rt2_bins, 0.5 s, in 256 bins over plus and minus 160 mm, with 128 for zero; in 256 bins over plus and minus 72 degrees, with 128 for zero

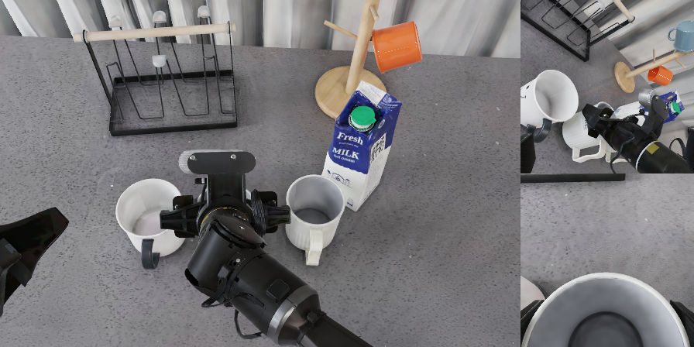R 434 45 92, 67 8 -74, 9 -100 -3, 78. L 297 212 252, 82 -40 -40, 10 -60 79, 99. Camera 112 -10 683, 53 1 -85, 3 -100 0

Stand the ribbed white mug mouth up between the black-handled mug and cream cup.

0 129 128 112 128 127 128 160 128 128 129 128 128 128 0
